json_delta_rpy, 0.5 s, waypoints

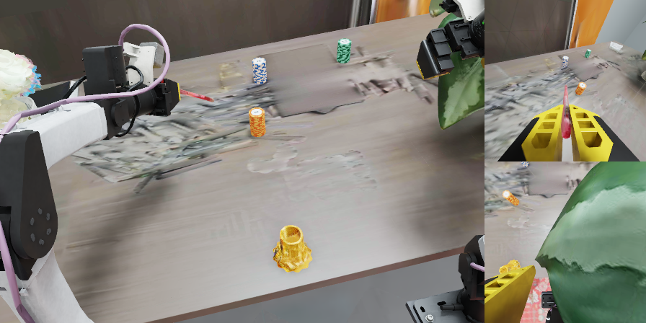R 271 -354 307, 45 0 -89, -1 -100 0, 94. L 477 124 231, 72 -56 -41, -54 -83 16, 7. Camera -242 72 701, 71 -7 -70, -19 -98 -9

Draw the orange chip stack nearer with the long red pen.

{"right": {"position": {"x": 0.0, "y": 0.0, "z": 0.1}}, "left": {"position": {"x": -173.7, "y": -33.1, "z": -3.5}, "rotation": {"roll": 10.6, "pitch": 23.0, "yaw": 18.9}, "grip": 0.00}}
